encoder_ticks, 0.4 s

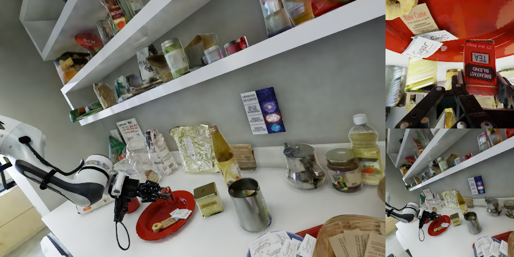R joints 55 46 -43 -120 -87 159 153, 626 42 81, 60 -55 -58, 68 74 0, 38. Camera 283 -613 477, 67 70 -25, 60 -71 -37
2675,2576,1553,688,1060,3859,3785,38

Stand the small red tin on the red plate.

2663,2624,1567,720,1051,3866,3816,0
